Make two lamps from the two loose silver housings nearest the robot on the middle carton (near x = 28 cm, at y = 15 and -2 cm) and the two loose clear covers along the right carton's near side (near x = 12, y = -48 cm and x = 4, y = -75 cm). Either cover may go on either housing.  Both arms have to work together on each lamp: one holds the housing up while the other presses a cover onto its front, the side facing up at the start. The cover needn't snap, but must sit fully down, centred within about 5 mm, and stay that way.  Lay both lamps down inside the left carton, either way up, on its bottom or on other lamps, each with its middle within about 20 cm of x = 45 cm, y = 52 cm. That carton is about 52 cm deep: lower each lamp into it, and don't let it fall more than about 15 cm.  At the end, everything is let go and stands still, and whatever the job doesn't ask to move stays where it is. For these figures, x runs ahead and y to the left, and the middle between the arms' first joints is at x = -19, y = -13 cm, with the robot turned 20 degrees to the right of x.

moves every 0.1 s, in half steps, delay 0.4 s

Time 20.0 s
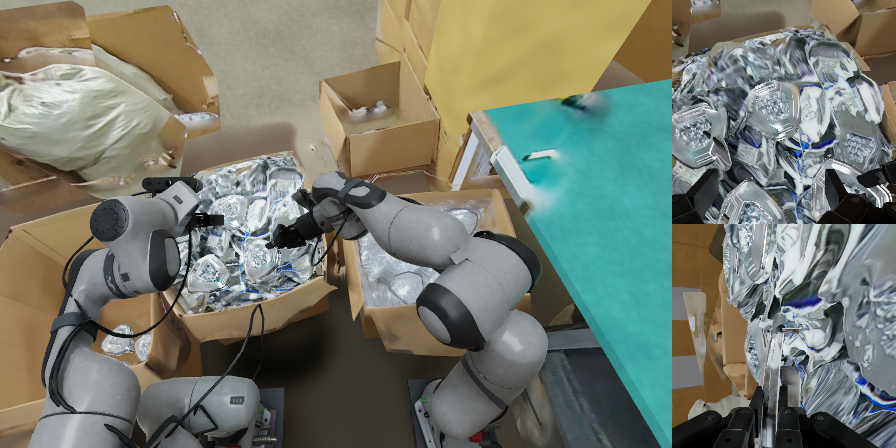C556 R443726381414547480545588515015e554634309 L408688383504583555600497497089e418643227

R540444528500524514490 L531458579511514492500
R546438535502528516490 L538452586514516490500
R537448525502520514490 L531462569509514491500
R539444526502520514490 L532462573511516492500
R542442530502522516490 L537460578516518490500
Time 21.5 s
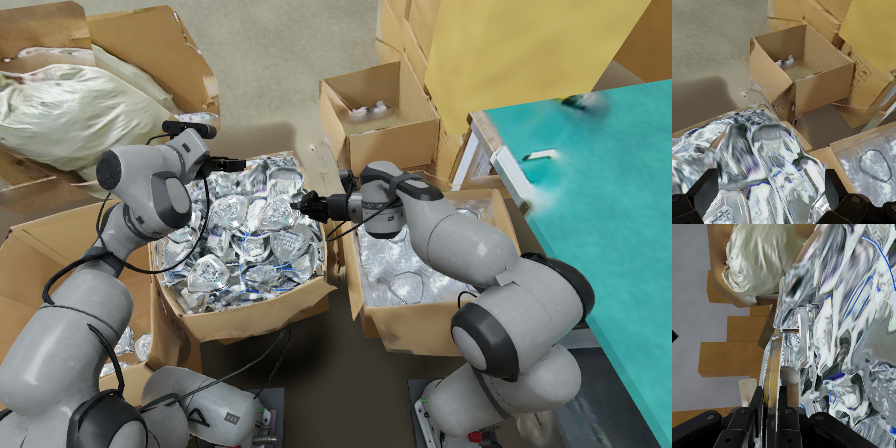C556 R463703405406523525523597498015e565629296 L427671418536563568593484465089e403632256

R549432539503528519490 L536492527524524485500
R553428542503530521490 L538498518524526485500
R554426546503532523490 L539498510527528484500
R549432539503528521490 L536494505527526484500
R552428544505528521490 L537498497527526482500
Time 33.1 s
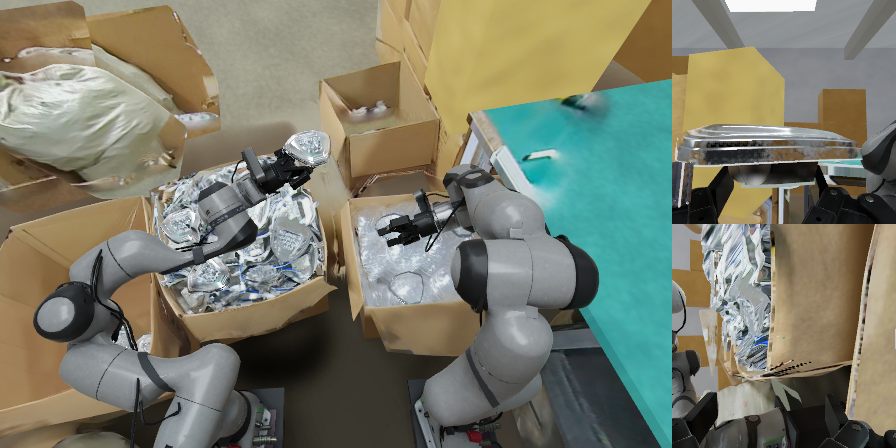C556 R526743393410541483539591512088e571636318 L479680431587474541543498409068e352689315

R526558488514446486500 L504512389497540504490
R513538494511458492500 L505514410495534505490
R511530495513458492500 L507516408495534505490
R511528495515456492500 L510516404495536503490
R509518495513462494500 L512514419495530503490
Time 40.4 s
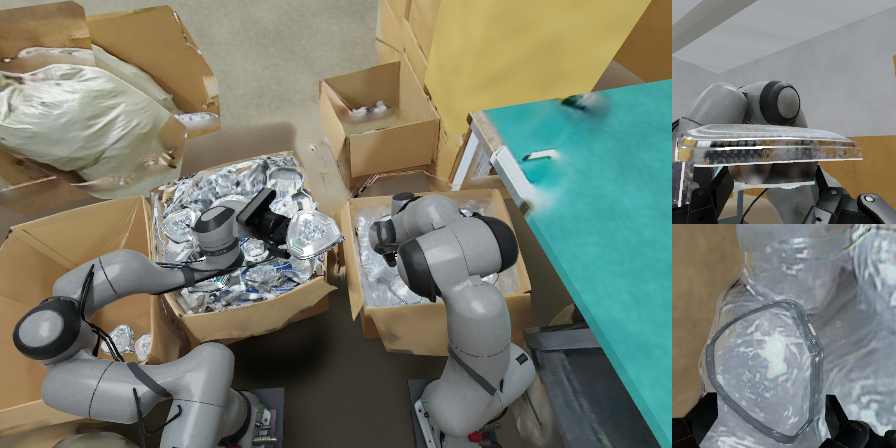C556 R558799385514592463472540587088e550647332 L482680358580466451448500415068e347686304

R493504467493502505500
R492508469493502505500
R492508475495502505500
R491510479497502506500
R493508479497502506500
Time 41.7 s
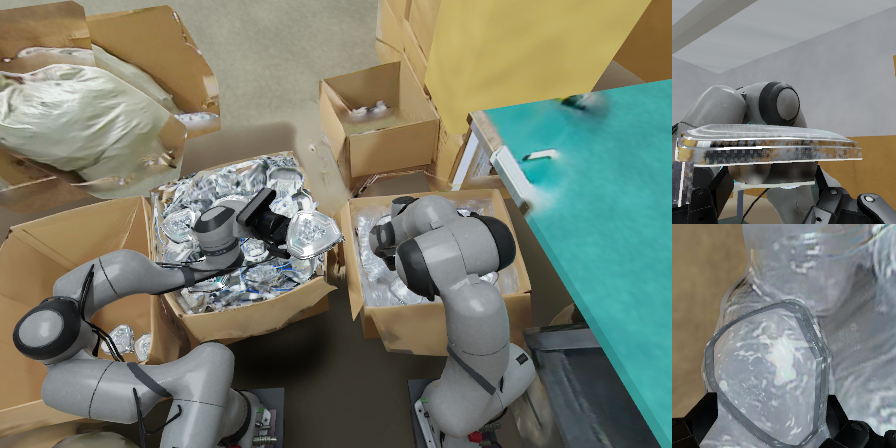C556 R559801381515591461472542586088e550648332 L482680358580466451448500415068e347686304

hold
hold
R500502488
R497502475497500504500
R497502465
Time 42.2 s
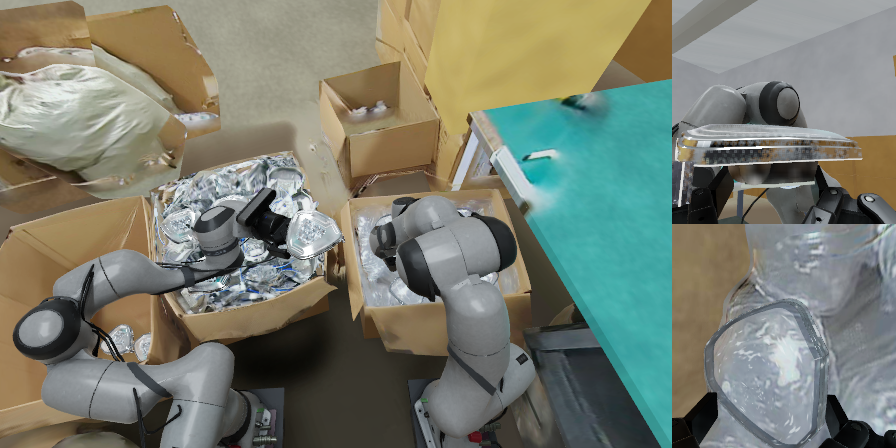C556 R559801381515591461473542587088e550647332 L482680358580466451448500415068e347686304

R496502457
R497502453497500506500
R500502456497508506500
R504502460499514506500
R507502467499520506500
R510502471499526506500
R513504478499528504500
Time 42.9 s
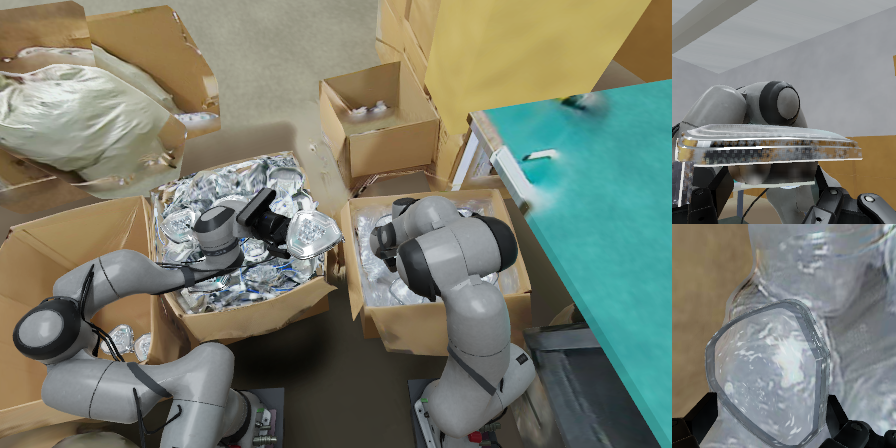C556 R560801379514590460473543586088e551647332 L482680358580466451448500415068e347686304

R515508482499530504500
R511508481499522504500
R507506481499516504500
R500500500500500500500
hold
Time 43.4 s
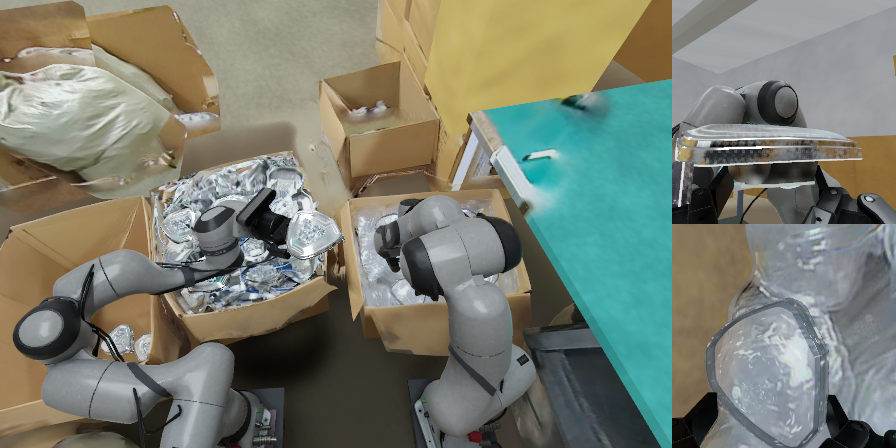C556 R561801378509591459483542589088e552647332 L482680358580466451448500415068e347686304

hold
hold
R499500494
R496500487
R496500487
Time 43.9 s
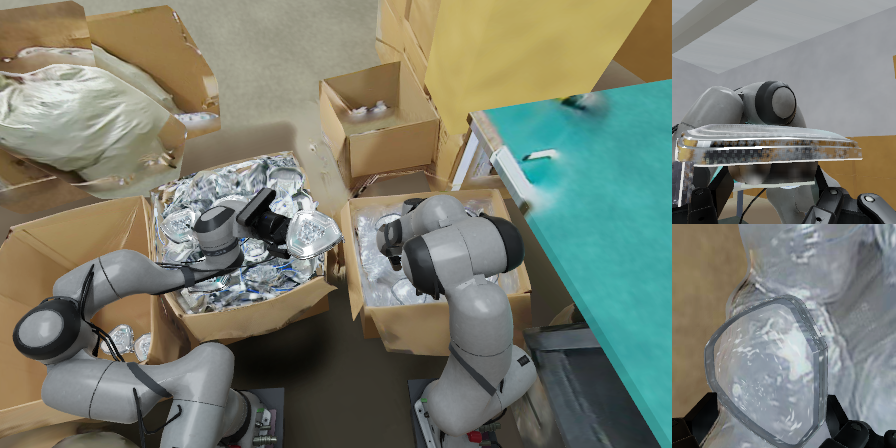C556 R562801378508591459484542589088e553647332 L482680358580466451448500415068e347686304

R495500481499496504500
R493498475
R493498475
R499502478499504504500
R503504480499510504500
R503504480499510504500
R503504480499510504500
R503504480499510504500
R501504480499508504500
R501504480499506504500
R501504480
R501504480
R501504480
R501504480
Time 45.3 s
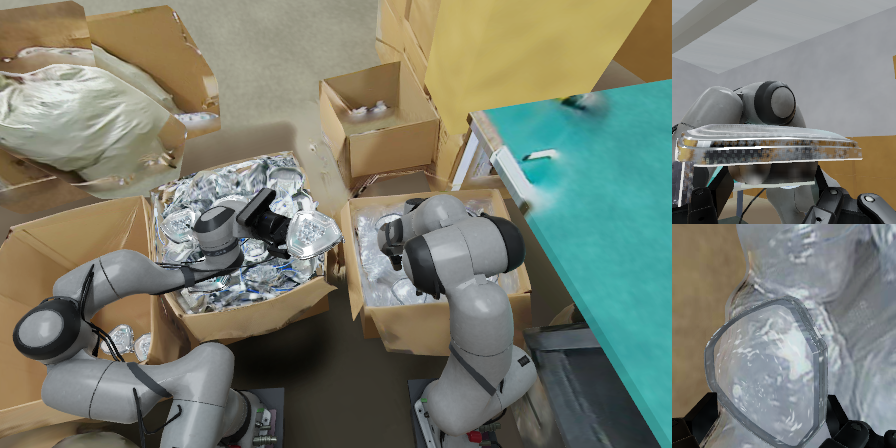C556 R562801378506591459487542590088e553646332 L482680358580466451448500415068e347686304

R501504480
R501504480
R488492482486502500500
R478480483474502498500
R479462481462500497500
R483450479454500495500
R491446477451498493500
R500444474449498493500
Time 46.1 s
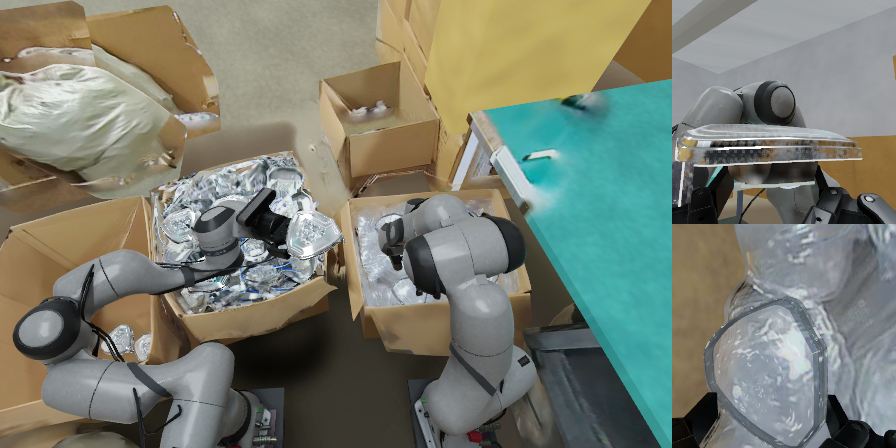C556 R562800378506590457488543589088e553647333 L482680358580466451448500415068e347686304

R505448480453496491500
R505450495459496492500
R503456505465496493500
R503460510467496493500
R502472512477496495500
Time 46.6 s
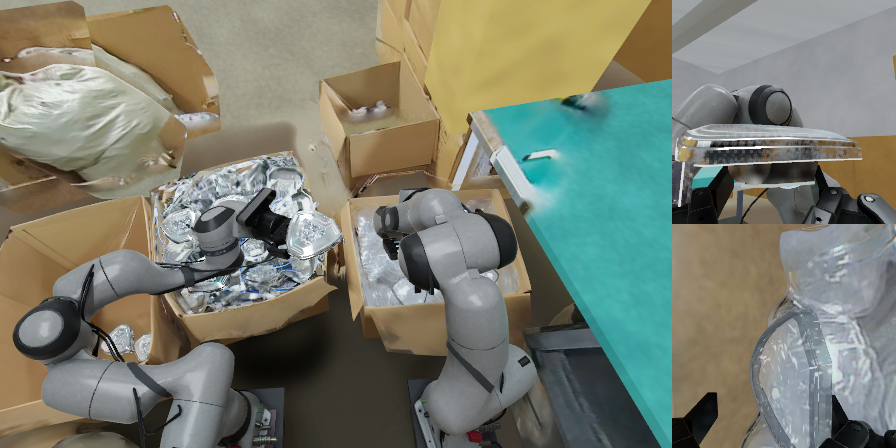C556 R560790373507574433489567573088e552652337 L482680358580466451448500415068e347686304

R502482516486496496500
R500488514492496497500
R498488512494496497500
R499488510496496497500
R499488510
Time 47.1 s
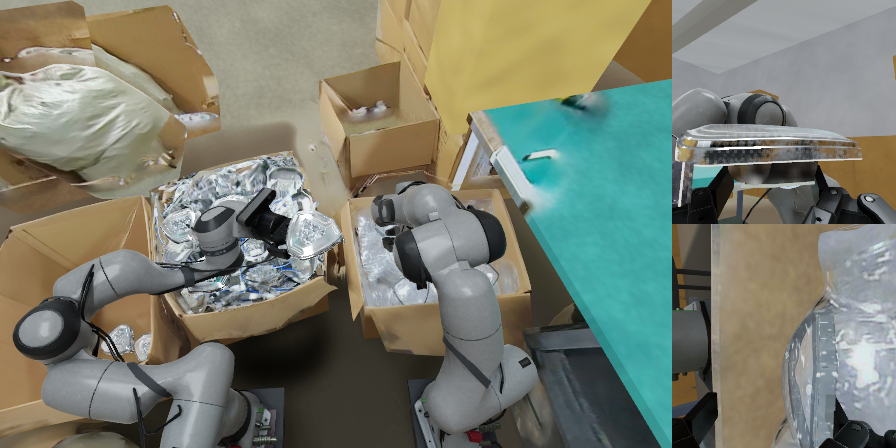C556 R560785372509563423491577563088e551656341 L482680358580466451448500415068e347686304

R499490510
R499494508
R499498504
hold
hold
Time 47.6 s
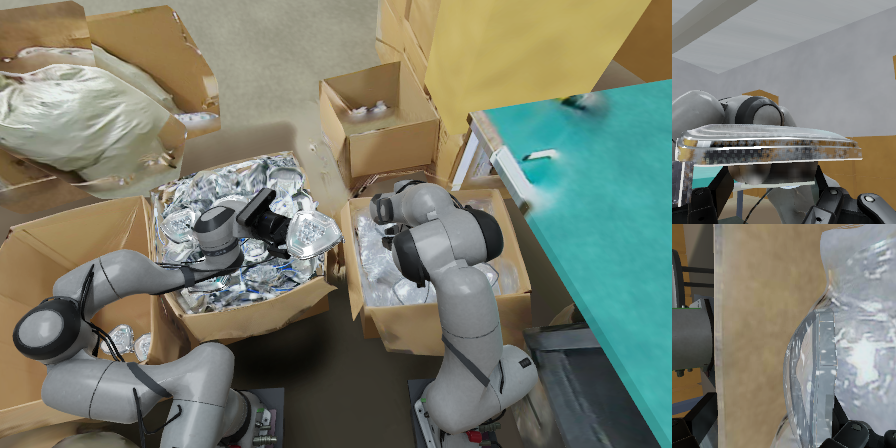C556 R560784373511562422491579561088e550658343 L482680358580466451448500415068e347686304

hold
R500500498500500500460
R500500498500500500460
R500500498500500500460
R500500498500500500460
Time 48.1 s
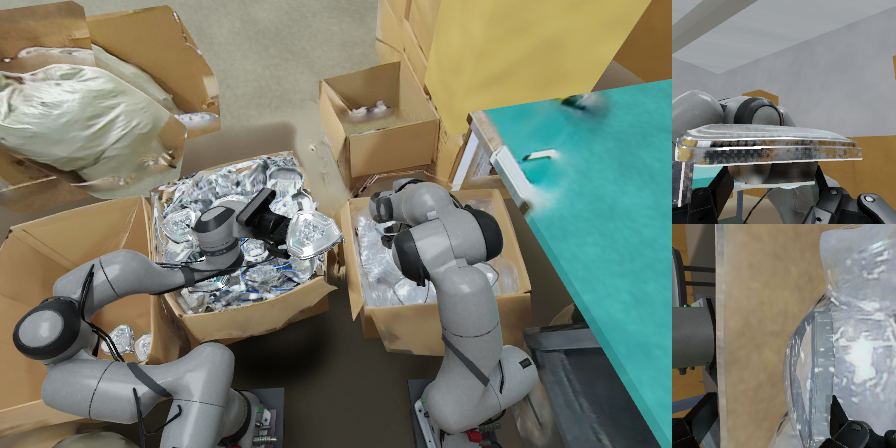C556 R560784374511561422491579561087e550658343 L482680358580466451448500415068e347686304

R500500498500500500460
R500500498500500500460
R500500498500500500460
R500500498500500500464
R500500498500500500474
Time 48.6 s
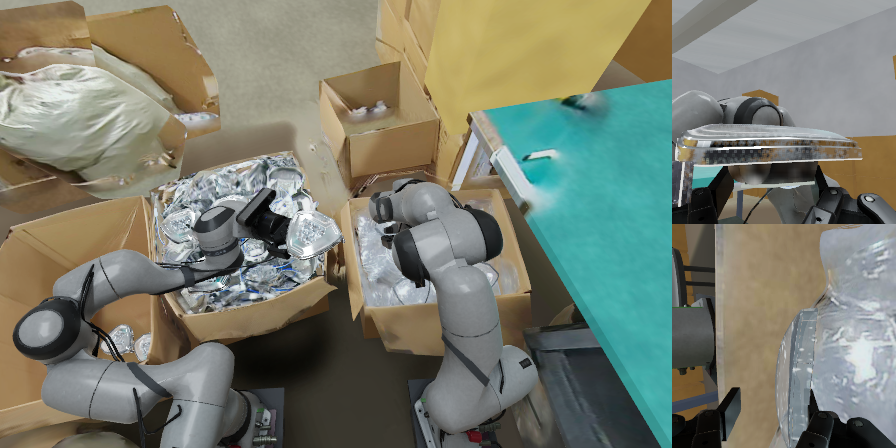C556 R560784374511561422491579561046e550658343 L482680358580466451448500415068e347686304

R500500498500500500484
R499504504502500500487
R499504504502500500488
R499504504502500500488
R499504504
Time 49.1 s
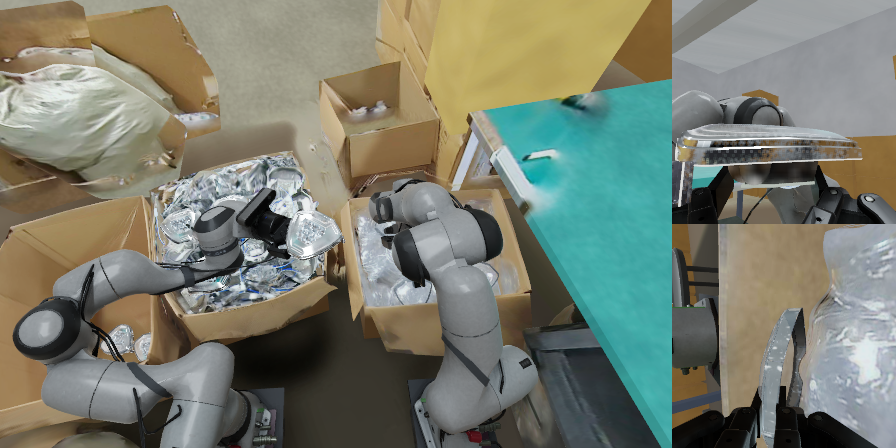C556 R560783373511561421491580560013e551658343 L482680358580466451448500415068e347686304

R499504504
R499504504
R499504504
R499504504
R499504504
R499504504
R499504504
R499504504
R499504504
R499504504
R499504504
R499504504
R501484508
R504464513
R505430521
R508394527
R504356529498504502490
R499330518493508503490
R490316499488512502490
R484316486484516502490
R475320476481518503490
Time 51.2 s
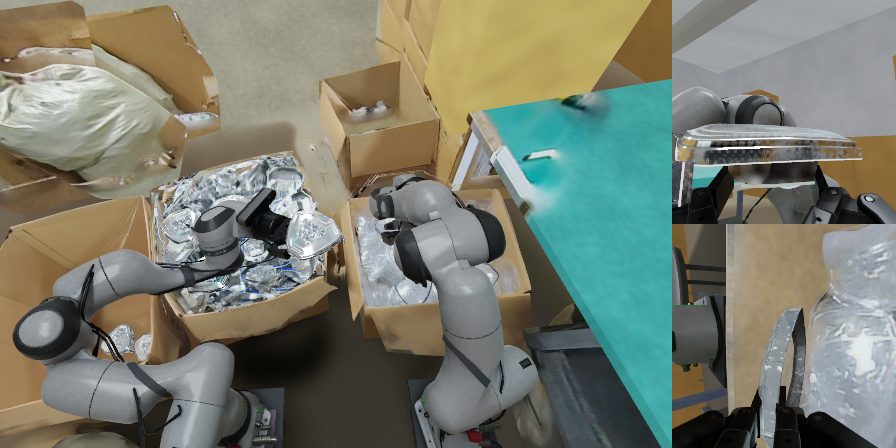C556 R560774379511563423491577563013e552654340 L482680358580466451448500415068e347686304

R468324471479520503490
R460326468477522505490
R456326469477524507490
R454326469479524507490
R456326471479524507490
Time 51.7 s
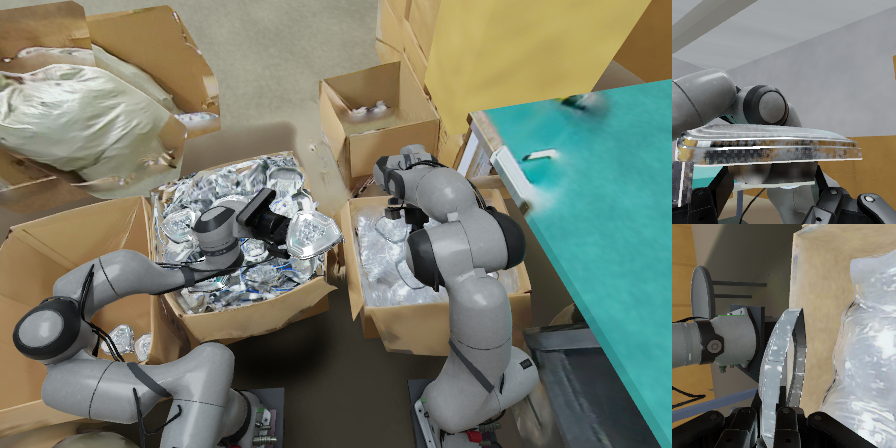C556 R558748380505561421495579561013e556648335 L482680358580466451448500415068e347686304

R456324471479524507490
R455322473479522509490
R457322474479522509490
R457324476479522509490
R459324476479522507490
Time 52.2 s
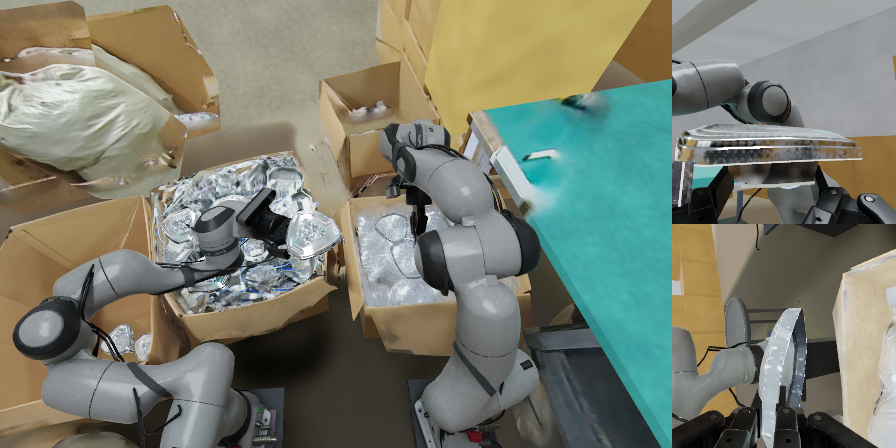C556 R550718378491554416502584554013e560644331 L482680358580466451448500415068e347686304

R461324476479520507490
R463324475479518507490
R463324475479518507490
R457328474479518507490
R451332473479518507490
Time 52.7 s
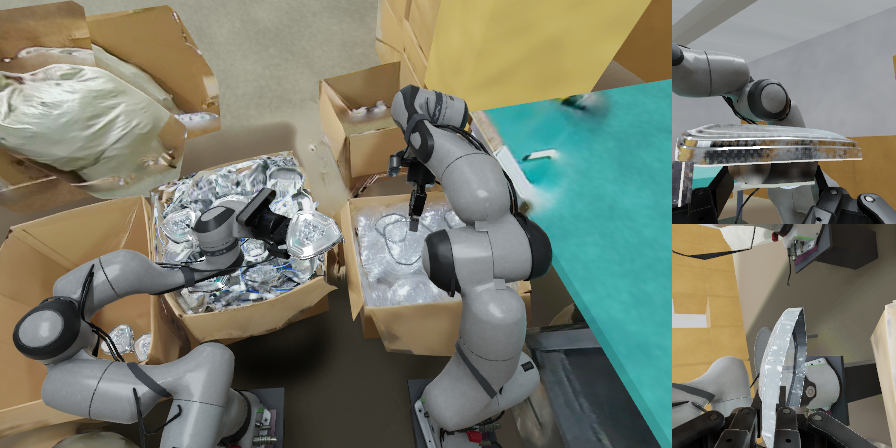C556 R542693376478547415507588547013e562643329 L482680358580466451448500415068e347686304

R430350466477516509490
R413368459477514509490
R408404454479510507490
R408434451481506507490
R406456448483506508490
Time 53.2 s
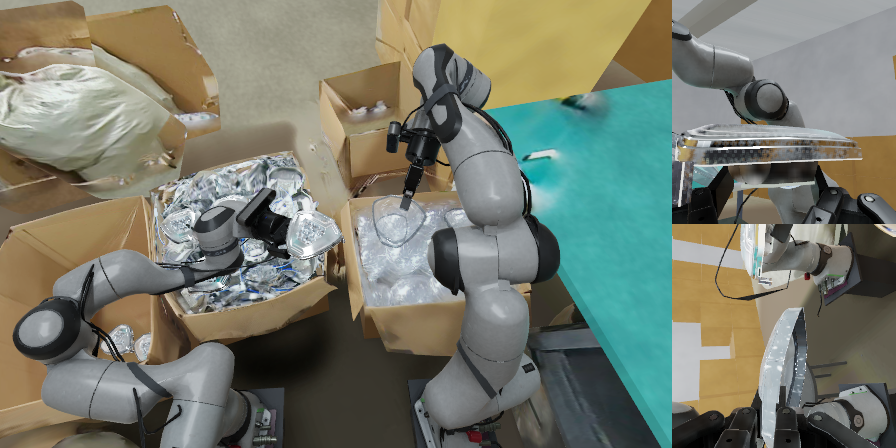C556 R532667375463539416510592538013e564642328 L482680358580466451448500415068e347686304

R404470448483506508490
R405476444482508510490
R407478444482508510490
R409480443482508510490
R417480444484506510490
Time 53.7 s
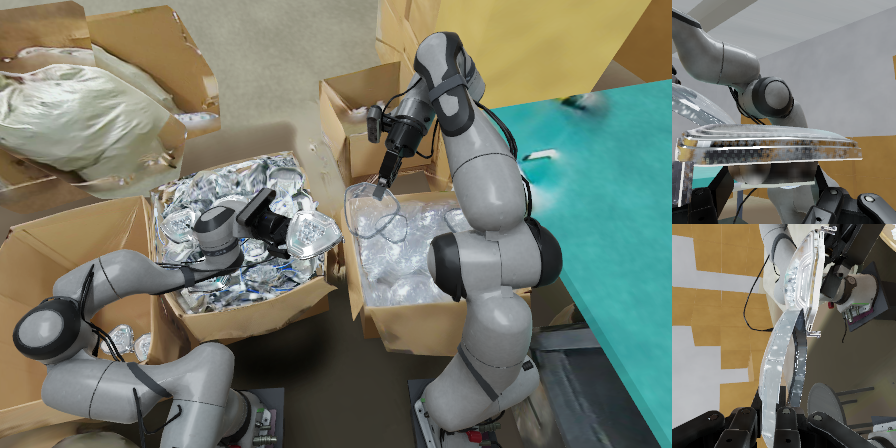C556 R511657372454532417511595530012e563639324 L482680358580466451448500415068e347686304

R429480447484506510490
R442480453487504508490
R462480458489502508490
R471478462491502507490
R475478464491500507490
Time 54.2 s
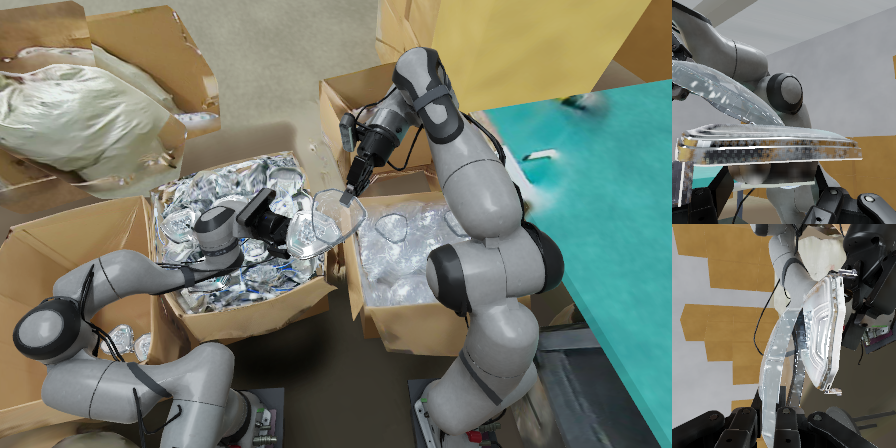C556 R494657368449526418510597524012e561637319 L482680358580466451448500415068e347686304

R477476464491500507490
R479476465491498507490
R480476467491498507490
R482476467491498507490
R484476467493498507490
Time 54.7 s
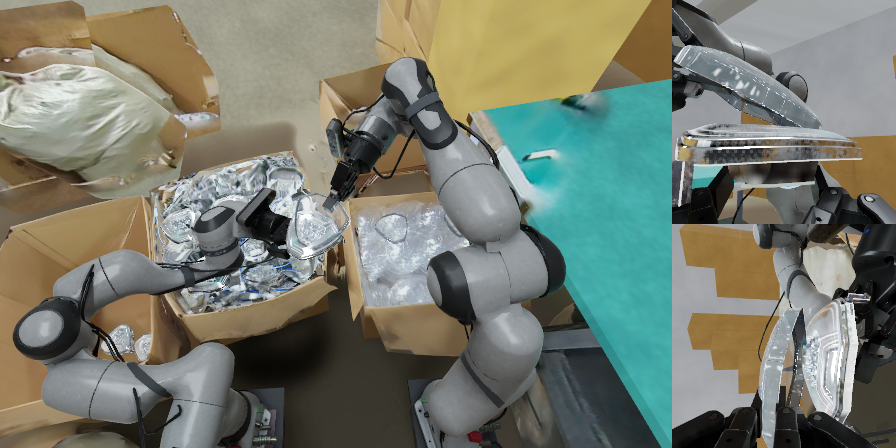C556 R488658366446523419510597522012e561636316 L482680358580466451448500415068e347686304

R486476468493498507490
R492476469493498505490
R498476469493498505490
R502476472493498505490
R504476472493496505490
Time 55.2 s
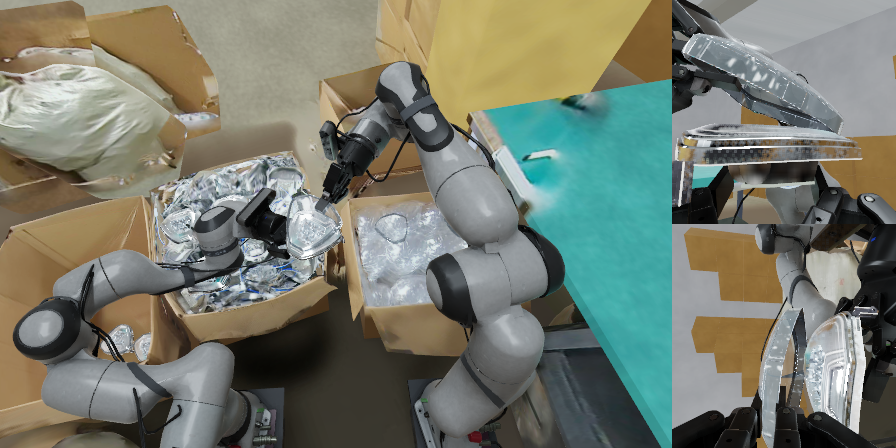C556 R484658365445522419509597520012e560635316 L482680358580466451448500415068e347686304

R504474472493496505490
R504474472493496507490
R506478475495496505490
R507484479495496503490
R508490487
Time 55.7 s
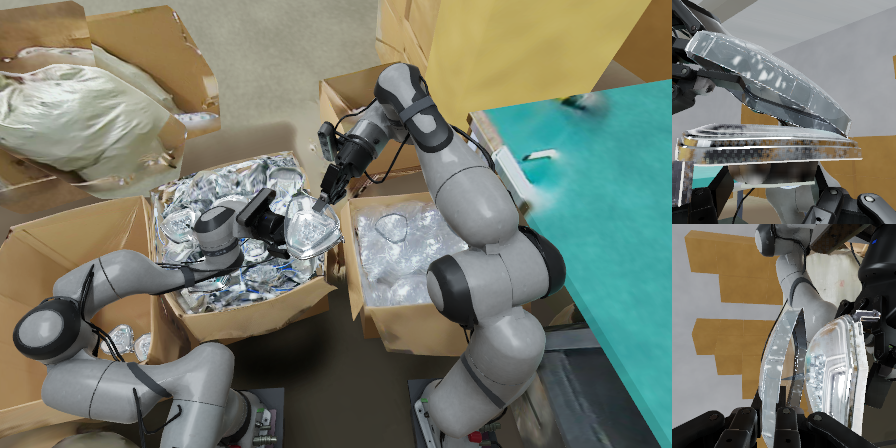C556 R484658365444521420509598520012e561635315 L482680358580466451448500415068e347686304

R507496493
R504500501
R502502502
R501502504
R499502504
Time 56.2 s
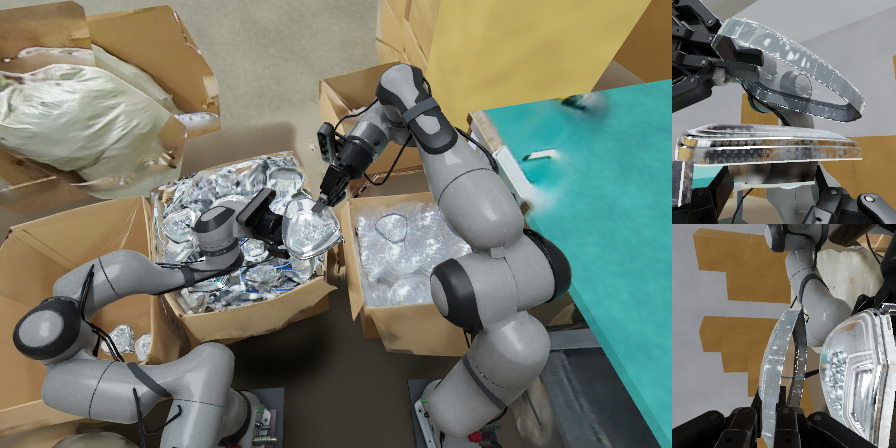C556 R484655361445518418507598518012e561634313 L482680358580466451448500415068e347686304

R499502504
R499502504
R499502504
R499502504
R499502504
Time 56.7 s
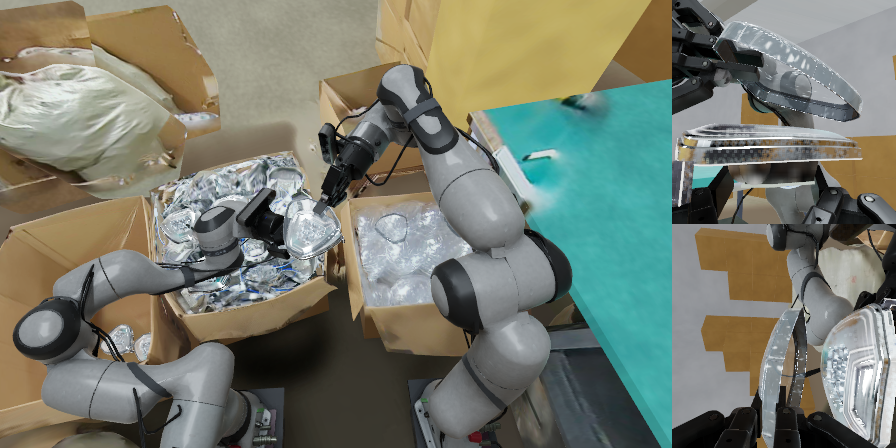C556 R484655361445518418507598517012e561634313 L482680358580466451448500415068e347686304

R499502504
R497502504
hold
hold
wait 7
R502510502495502505490
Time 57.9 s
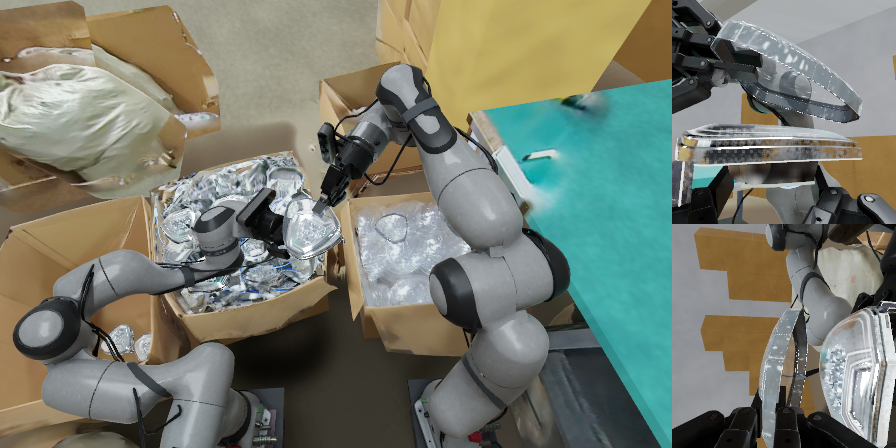C556 R484655362445518418507598517012e561635314 L482680358580466451448500415068e347686304

R503522507488502510490
R505530509484504514490
R507534507482504516490
R507532505484504516490
R508520501488502512490
R508516497493502509490
R507514495497502506490
R507512495
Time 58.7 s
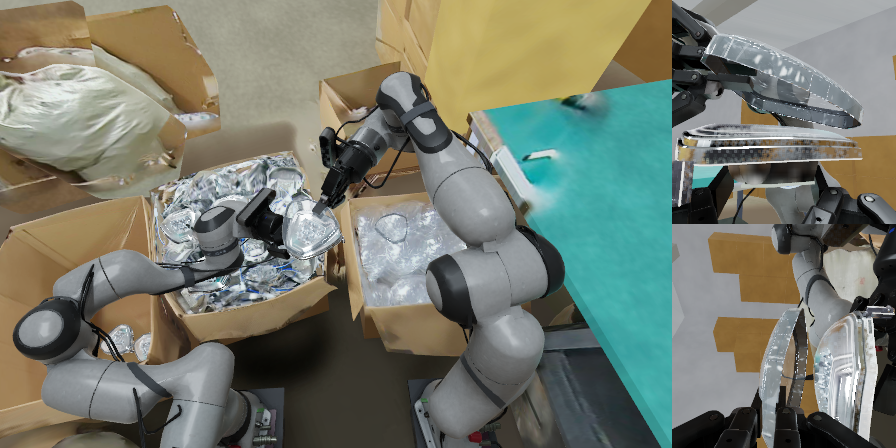C556 R484660363444508418502600509012e560636316 L482680358580466451448500415068e347686304

R507512495
R507516495
R507516495
R507514495
R507512497
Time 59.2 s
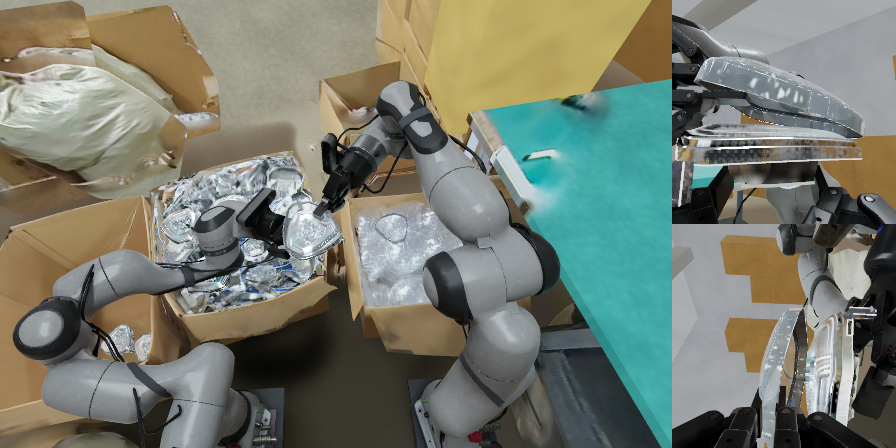C556 R484661364444505417500600507012e559636317 L482680358580466451448500415068e347686304

R507510497
R507508495
R507508495
R505506495
R503504494
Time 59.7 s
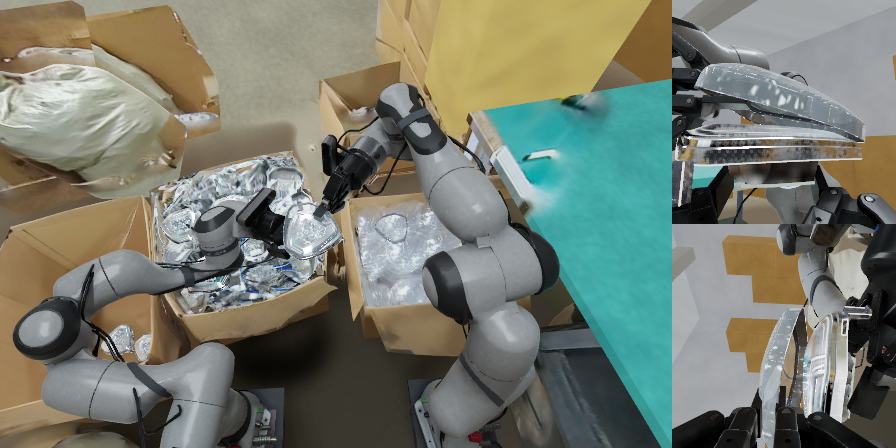C556 R484662364444505418499600506012e559636317 L482680358580466451448500415068e347686304

R501500494
R499498494
R499498496
hold
hold
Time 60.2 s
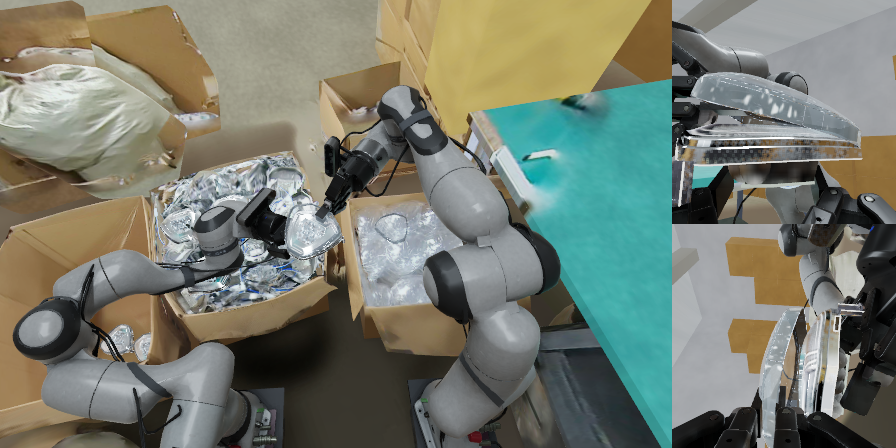C556 R485664364443504418498600506012e560636317 L482680358580466451448500415068e347686304

hold
hold
hold
hold
hold
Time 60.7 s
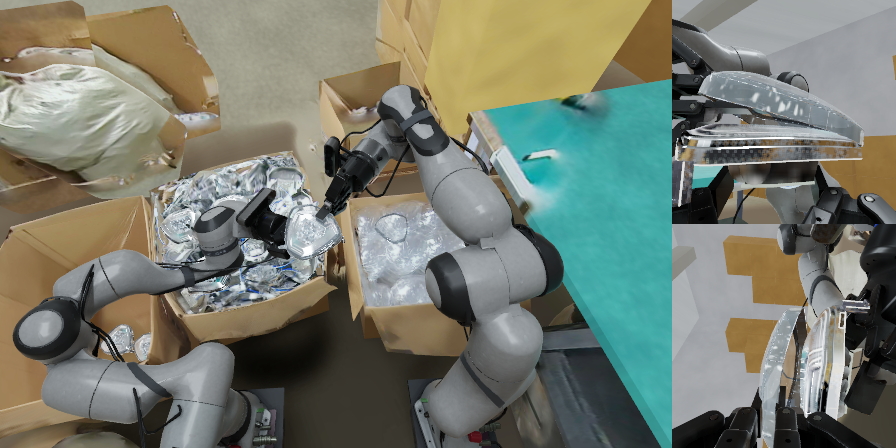C556 R485663363443505418498600507012e560636316 L482680358580466451448500415068e347686304

hold
R508500515500500500514
R518502531500500500514
R526502546500500500514
R532504557500498500506
R536504562
R537504564498494502500
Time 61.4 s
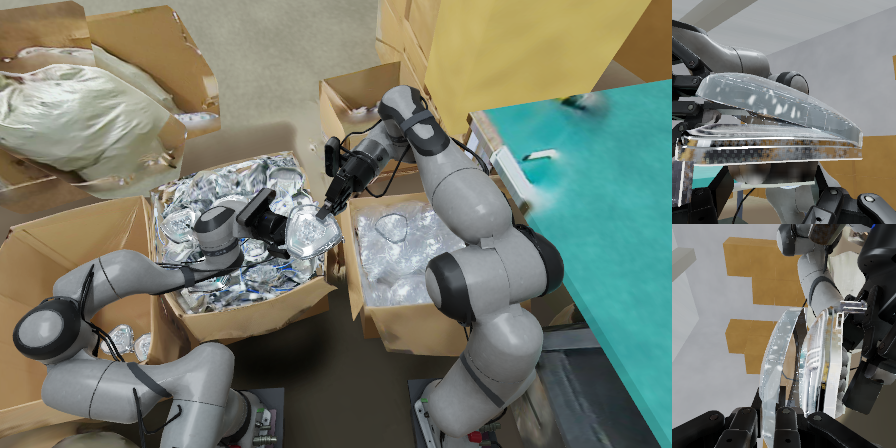C556 R486663364442505419499600507023e560636318 L482680358580466451448500415068e347686304

R527502548498492502500
R516500533498492502500
R507474519498492502500
R502450512498492502500
R491434495507494495500
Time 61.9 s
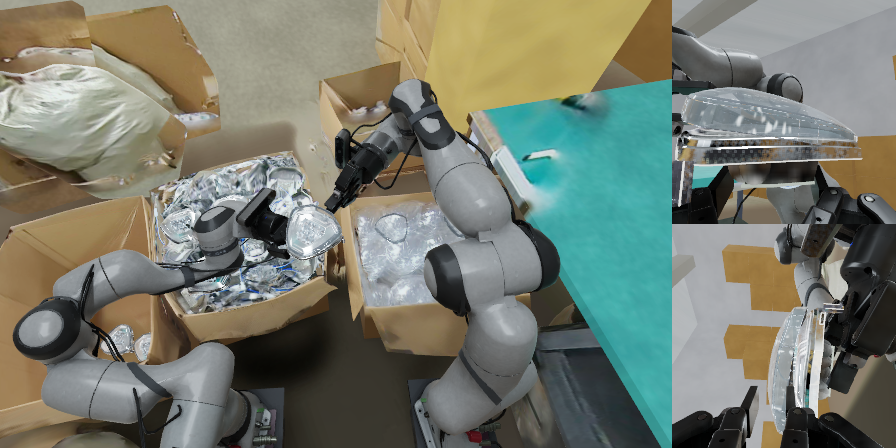C556 R491665372440506420500600507026e560638321 L482680358580466451448500415068e347686304

R480428481516494486500
R469444461525494477500
R457464447533494470500
R450486440537496465500
R450496440537496465500
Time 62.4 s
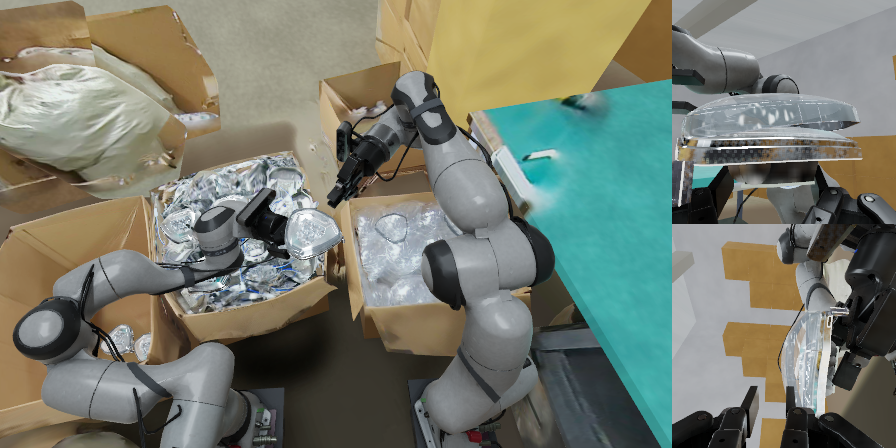C556 R491659373441508419500599511026e560638322 L482680358580466451448500415068e347686304

R464498456528498474500
R471500465523500477500
R475502474519502480500
R477504477517502480500
R477502477515500482500
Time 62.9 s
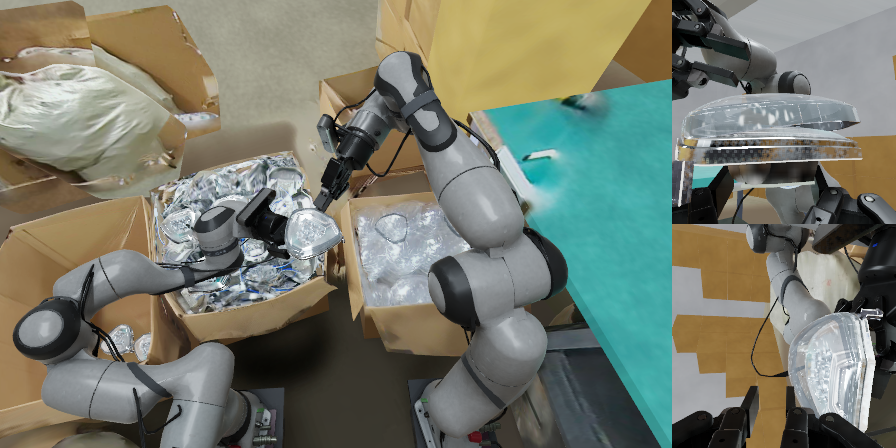C556 R483655362449537423516593534026e561634312 L482680358580466451448500415068e347686304

R482502481510500485500
R484502486510500487500
R486502488508502489500
R484502488510502489500
R484500486510502487500
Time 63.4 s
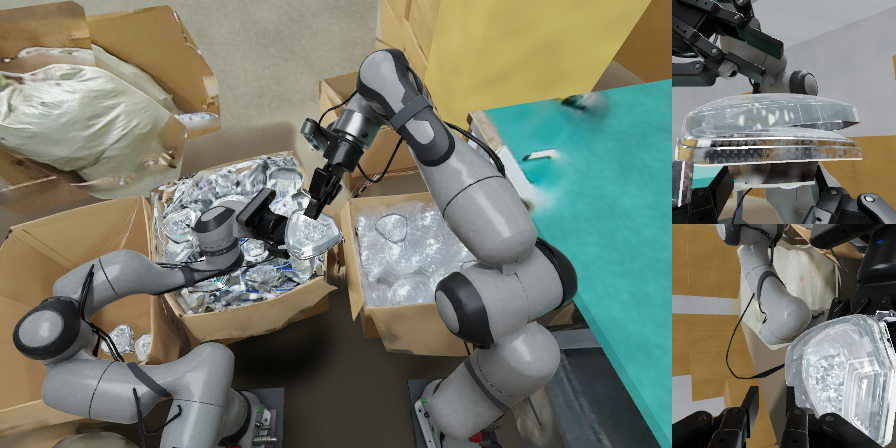C556 R480655358452549427523587543026e562632307 L482680358580466451448500415068e347686304

R486500486508502489500
R490498488505502491500
R493498493501502492500
R494500497499502494500
R494502499
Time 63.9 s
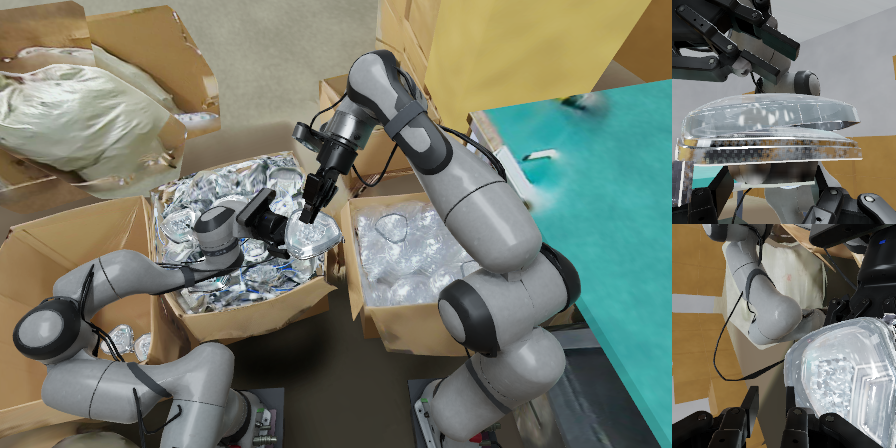C556 R478656356455556430527583549026e562631305 L482680358580466451448500415068e347686304

R494502501
R494502501
R496502501
R496502501
R497500504
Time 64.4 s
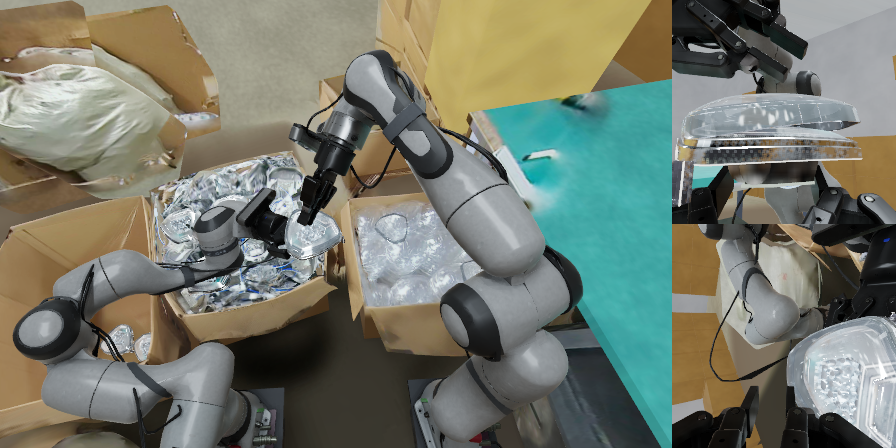C556 R477655355456557431529582550026e563631304 L482680358580466451448500415068e347686304

R499500506
R501500506
R499500506
hold
hold
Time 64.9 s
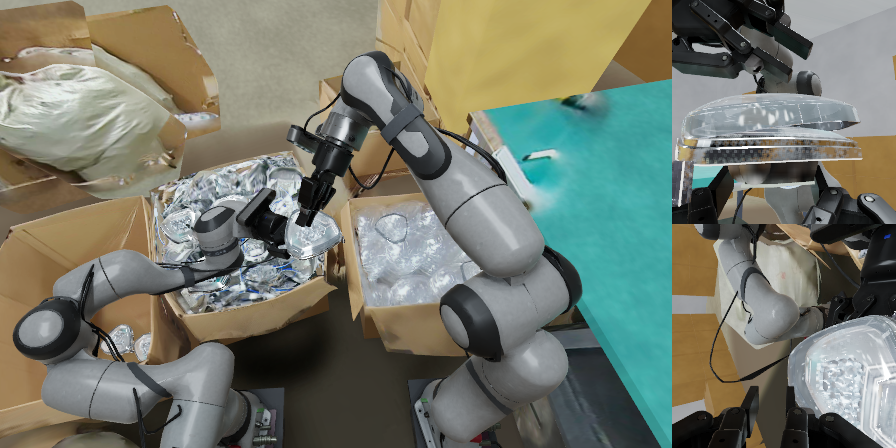C556 R477656355456558431530582549026e562631304 L482680358580466451448500415068e347686304

hold
hold
hold
R502498498
R503498496
